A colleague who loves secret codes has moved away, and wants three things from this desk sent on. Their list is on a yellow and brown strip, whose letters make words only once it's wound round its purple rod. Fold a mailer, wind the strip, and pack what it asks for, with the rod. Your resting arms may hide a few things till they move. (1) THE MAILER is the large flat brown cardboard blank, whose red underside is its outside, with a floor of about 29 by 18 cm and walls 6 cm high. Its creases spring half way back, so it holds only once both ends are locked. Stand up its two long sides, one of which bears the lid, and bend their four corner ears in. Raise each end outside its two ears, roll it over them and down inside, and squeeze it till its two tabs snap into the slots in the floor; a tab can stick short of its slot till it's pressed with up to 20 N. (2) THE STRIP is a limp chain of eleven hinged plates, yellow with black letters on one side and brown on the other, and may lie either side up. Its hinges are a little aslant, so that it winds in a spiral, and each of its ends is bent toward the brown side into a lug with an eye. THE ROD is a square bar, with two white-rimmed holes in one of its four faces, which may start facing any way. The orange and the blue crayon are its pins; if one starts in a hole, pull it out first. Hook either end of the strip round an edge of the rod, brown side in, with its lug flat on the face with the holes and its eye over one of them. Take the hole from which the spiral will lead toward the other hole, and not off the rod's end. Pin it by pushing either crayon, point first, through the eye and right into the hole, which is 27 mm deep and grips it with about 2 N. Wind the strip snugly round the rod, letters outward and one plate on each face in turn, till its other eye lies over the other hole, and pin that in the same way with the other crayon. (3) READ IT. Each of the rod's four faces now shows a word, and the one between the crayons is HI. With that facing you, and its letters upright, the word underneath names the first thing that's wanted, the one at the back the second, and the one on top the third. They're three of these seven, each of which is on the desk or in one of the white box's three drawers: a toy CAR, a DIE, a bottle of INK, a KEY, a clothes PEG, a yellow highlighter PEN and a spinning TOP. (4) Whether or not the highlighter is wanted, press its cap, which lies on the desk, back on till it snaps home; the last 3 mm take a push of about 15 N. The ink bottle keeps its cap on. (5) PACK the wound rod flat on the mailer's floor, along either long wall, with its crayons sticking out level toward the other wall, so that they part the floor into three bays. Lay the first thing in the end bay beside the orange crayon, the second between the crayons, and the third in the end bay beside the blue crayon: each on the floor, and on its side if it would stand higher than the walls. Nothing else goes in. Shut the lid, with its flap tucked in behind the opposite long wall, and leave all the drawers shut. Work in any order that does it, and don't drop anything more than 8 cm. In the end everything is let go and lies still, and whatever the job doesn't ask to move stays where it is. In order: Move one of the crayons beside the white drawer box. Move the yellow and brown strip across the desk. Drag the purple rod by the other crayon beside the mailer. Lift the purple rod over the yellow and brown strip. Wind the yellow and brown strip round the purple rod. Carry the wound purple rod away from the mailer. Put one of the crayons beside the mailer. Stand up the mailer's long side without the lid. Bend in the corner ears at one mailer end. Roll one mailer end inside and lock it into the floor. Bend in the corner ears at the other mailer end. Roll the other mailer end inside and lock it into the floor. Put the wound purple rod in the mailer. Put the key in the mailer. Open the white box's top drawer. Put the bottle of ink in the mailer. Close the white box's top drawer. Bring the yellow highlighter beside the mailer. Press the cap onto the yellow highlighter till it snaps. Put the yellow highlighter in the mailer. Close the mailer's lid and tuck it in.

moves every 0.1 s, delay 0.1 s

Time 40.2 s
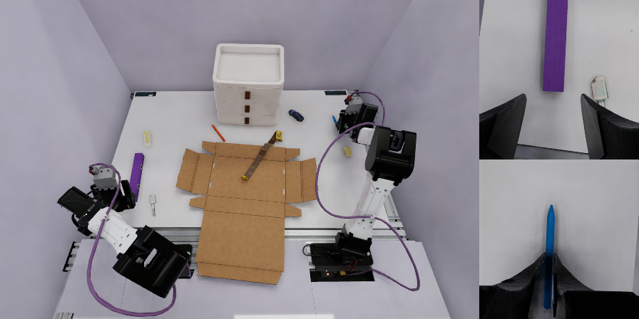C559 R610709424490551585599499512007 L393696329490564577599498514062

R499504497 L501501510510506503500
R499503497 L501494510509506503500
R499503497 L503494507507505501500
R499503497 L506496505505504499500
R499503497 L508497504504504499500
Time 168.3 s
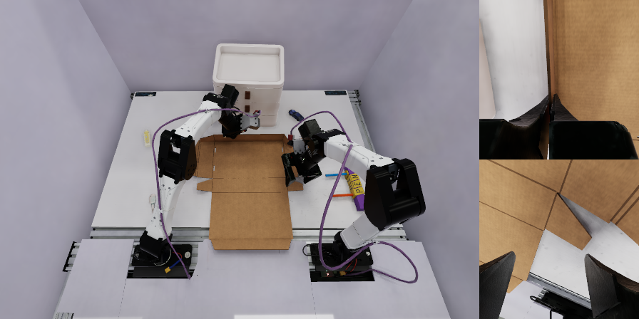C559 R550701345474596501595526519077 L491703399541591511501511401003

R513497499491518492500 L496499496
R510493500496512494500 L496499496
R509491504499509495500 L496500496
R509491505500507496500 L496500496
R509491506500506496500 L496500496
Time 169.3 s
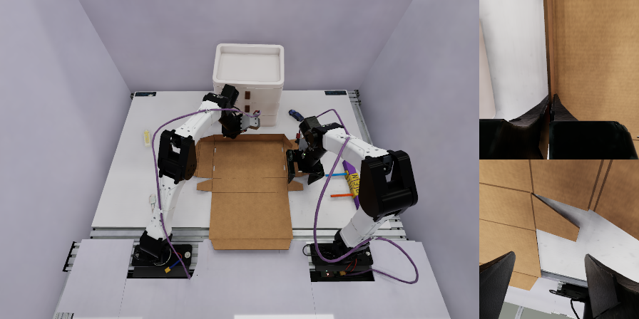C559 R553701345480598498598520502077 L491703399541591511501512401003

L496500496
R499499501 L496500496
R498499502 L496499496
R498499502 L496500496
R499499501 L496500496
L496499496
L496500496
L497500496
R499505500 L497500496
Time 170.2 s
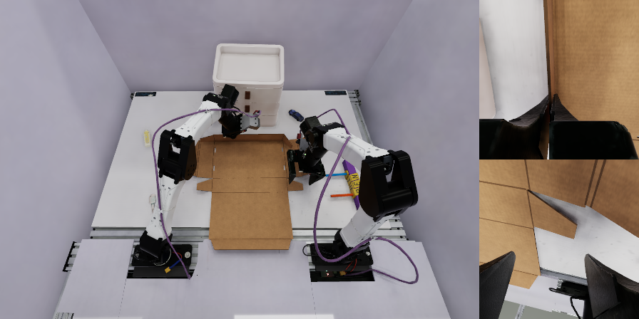C559 R554701345481598497598520502077 L491703399541591511501512401003

R499510500 L498499496
R499519500 L498499496
R498528499 L498499496
R499531496 L499499497
R499529495 L500499498
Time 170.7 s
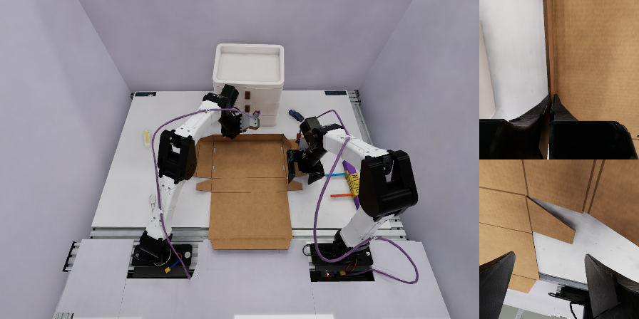C559 R553703346480598499598520502077 L490704399539591511501512401003

R495522497 L501499498
R490516497 L502499498
R487513496 L502499498
R484512494 L502499498
R486512494 L502499498
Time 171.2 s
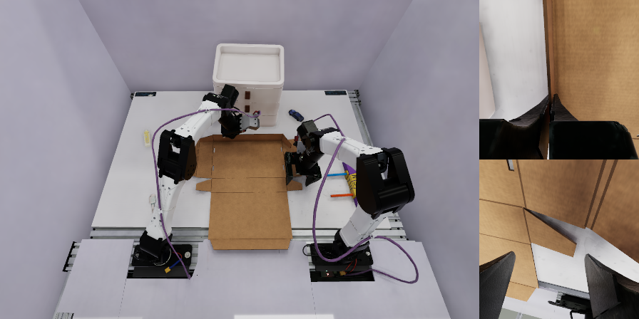C559 R552707346480598499598520503077 L490704399539591511501512401003

R488511495 L502499498
R492510497 L502499498
R495509498 L502499498
R496504498 L502499498
R496500498 L502499498
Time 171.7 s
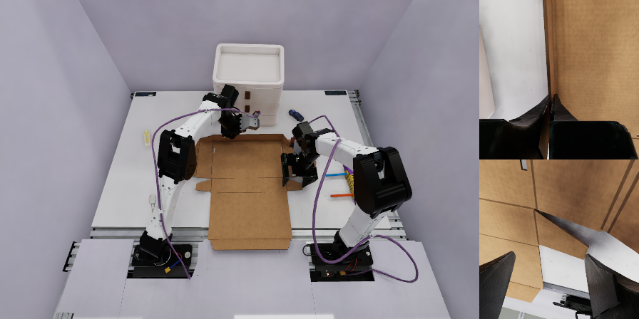C559 R549707345480598499598520502077 L490704399539592511501512401003

R493494499 L502499499
R491489499 L502499499
R488485498 L502499499
R487484496 L502499499
R485484495 L502499499
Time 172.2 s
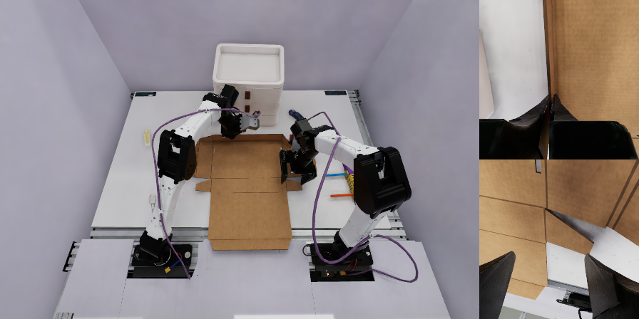C559 R546703347479598499598521503077 L489704399538592511501512401003

R483484495
R481486495
R480489494
R481493494498501498500
R481496494497502498500
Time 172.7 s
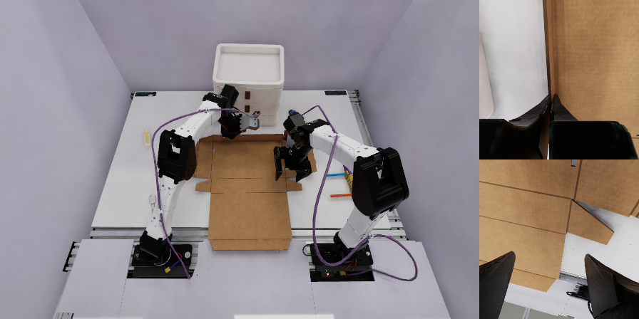C559 R540697347479598499598521504077 L489704399538592511501511401003

R487500495497502498500
R492503496497502498500
R510508496497501498500
R523511496497501498500
R522498496497500498500
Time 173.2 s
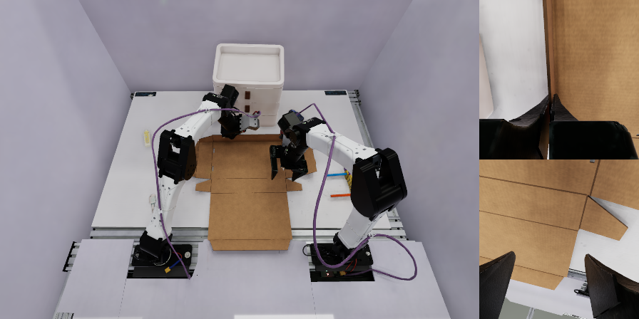C559 R537695347479598500598521502077 L489704399538592511501511401003

R518484494497500498500
R508482494
R502483496
R501490496
R502496495
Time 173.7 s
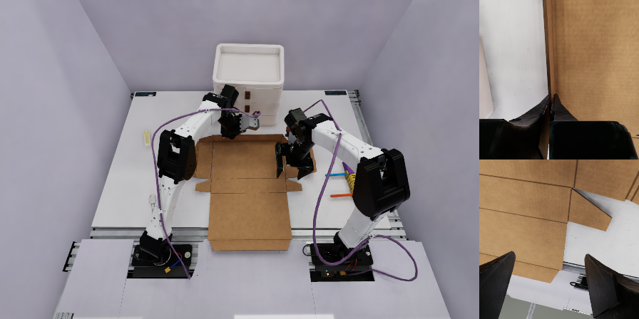C559 R542692347480598498598520500077 L489704399538592511501511401003

R501497496
R501497498 L501499501
R501497498 L501499501
R500498499
hold
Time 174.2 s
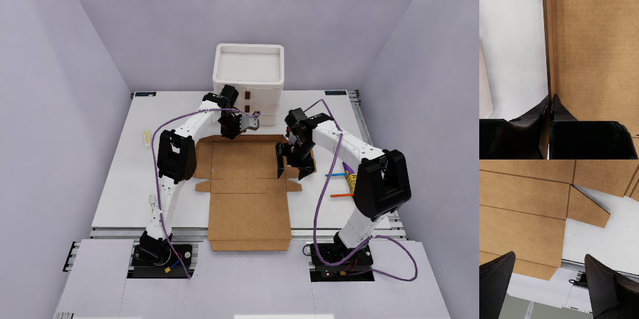C559 R542691346481598498598519501077 L489704399538592510501511401003

hold
hold
hold
hold
R508501499503501505483
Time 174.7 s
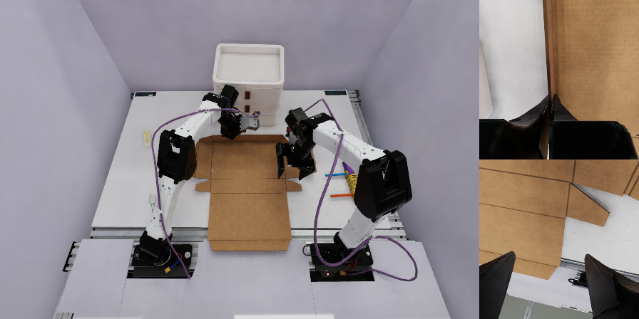C559 R542691346481598498598519502077 L489704398538592510501511401003

R515502498506503509483
R532505496514506520486
R543507497520509529500
R532518502523509533500
R514526509525506533500
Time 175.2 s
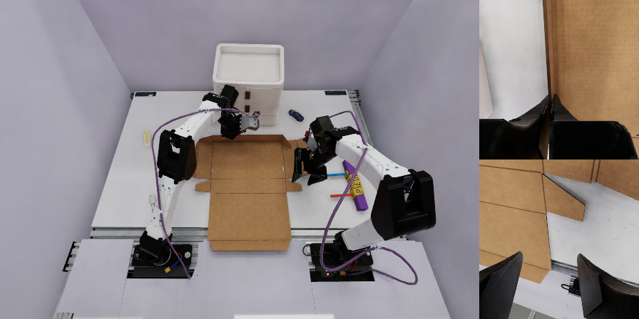C559 R555693341467594510594533493060 L489704398538592510501511401003

R494526515522500527500
R487520515518498522500
R487514518515497515500
R489516517512498511500
R490515511508498508500
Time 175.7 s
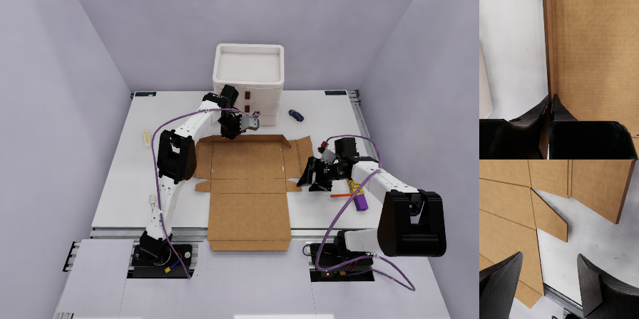C559 R557702342448580529583556496060 L489704398538592510501511401003

R491515507504498506500
R487510504502499505500
R483507503501499505500
R480507500500499505500
R479507498498500504500
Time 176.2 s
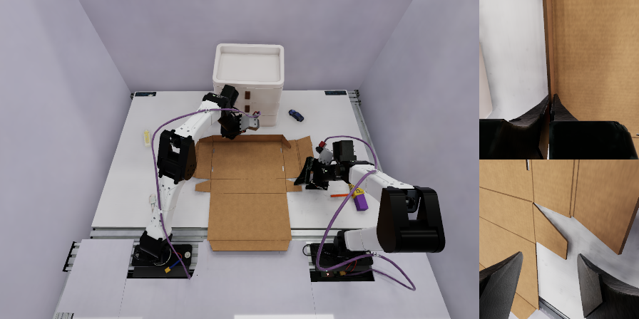C559 R554705345445577533582558502060 L489704398538592510501511401003

R484507498498501504500
R490507499498501503500
R492504500499501503500
R491502500499500503500
R490497500499500503500
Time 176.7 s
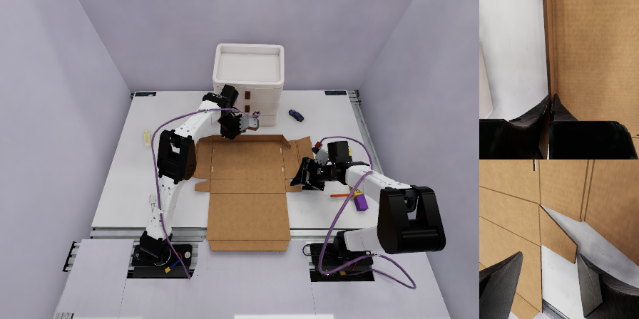C559 R552706344445577533582558500060 L489704398538592510500511401003

R489492500499500504500
R486487500499500504500
R483481500499500504500
R479479501500500501500 L502500501
R475479502500499497500 L501500502
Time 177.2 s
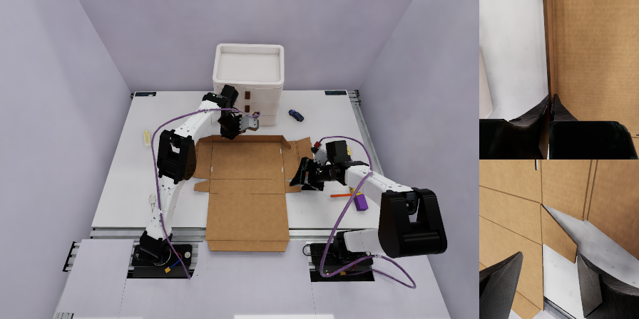C559 R551703343448579532583556500060 L489704398538592510499511401003

R471483503500500491500 L501500502
R469486504500500485500 L501500502
R469491504500501482500 L502500501
R470495505500502480500 L504500501
R472501505500504481500 L504500501
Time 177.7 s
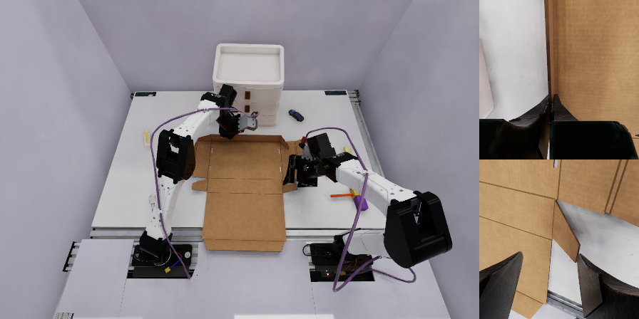C559 R544698343464588532593537505060 L487703399538592510499511401003

R475508506499505482500 L504500501
R481510506499505489500 L504500500
R486511506499505496500 L504500501
R499510506499505501500 L504500501
R509509506499504503500 L504500500
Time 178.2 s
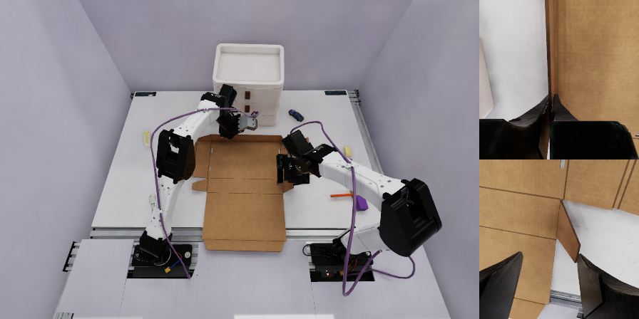C559 R540697343484593532599515504060 L487703399538592510500511401003

R507495505499503504500 L504500501
R505483503499502503500 L503500501
R500482501 L499500505502504499498
R497484502 L496500507503504500498
R497493502 L495500507503504500498
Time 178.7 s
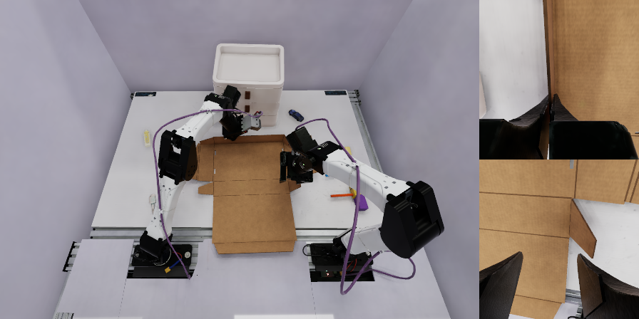C559 R542693344484593532599517501060 L491703397538592509504508400003

L494501506502504500498
R498500501 L494502506502504500498
R497499502 L495502505502503501498
R498499503 L497503502
R498500503 L500504500
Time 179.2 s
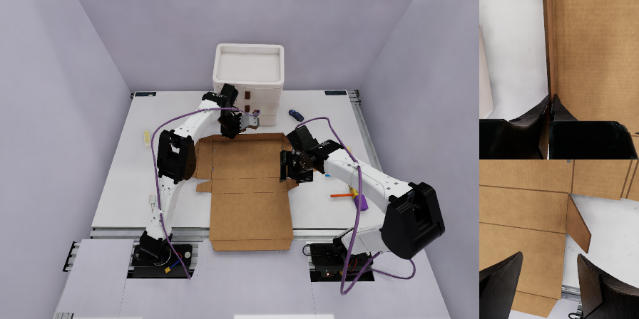C559 R542692344483593531598518502060 L489702399539591511502511401003

R499500503 L501504499
R499501502 L501504499
R499501502 L500504498
R499501502 L500504498
R499501502 L500503498
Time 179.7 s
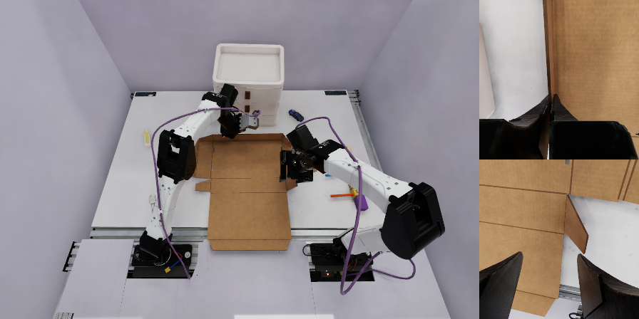C559 R542692344482593531598518502060 L489703399539591510501511401003

R499501502 L500503498
R500501502 L500503498
L500503499
L499503499
L499502499
L499502499
hold
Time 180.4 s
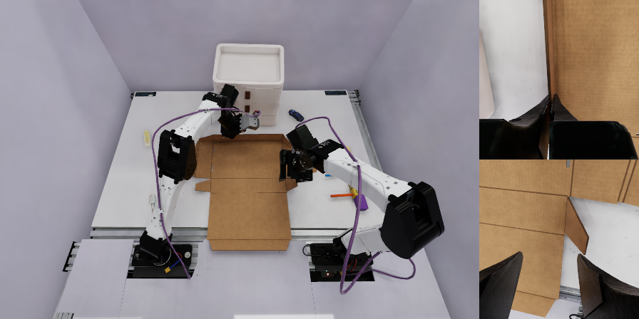C559 R542692344482593532598518501060 L489703399539592511501511401003

hold
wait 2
R497500488506484502460
R495500476512468503460
R492500464518454505460
R491498457521446506477
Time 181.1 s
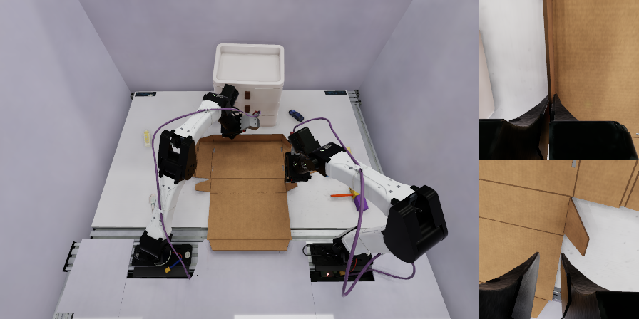C559 R542693340475591534596519520018 L489703399538592511501511401003

R486497458523442507482
R485499459523440506500
R485504458522439505500
R484506456522438505500
R485519462520443505500
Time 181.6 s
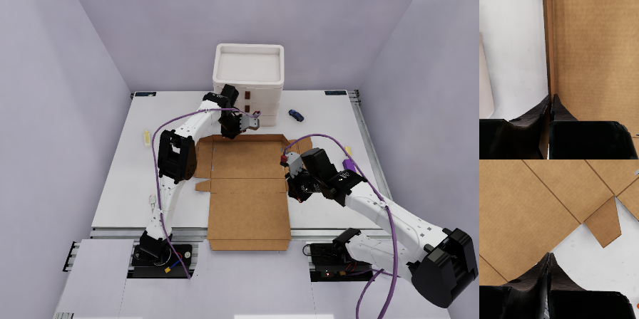C559 R539691329449580532566514574000 L489703399538592511501511401003

R485530467518449505500
R487539478512464504500
R487542488508476504500
R488532495505486504500
R489523498504491504500
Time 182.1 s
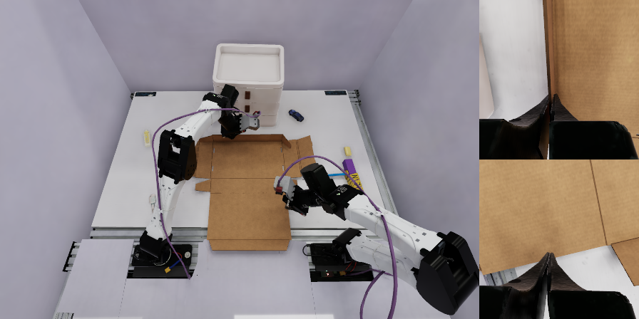C559 R537703321436575516527502596000 L489703399538592511501511401003

R490517497503494505500
R491518496502495505500
R494517492500495503500
R496512490499495502500
R496506490499495502500
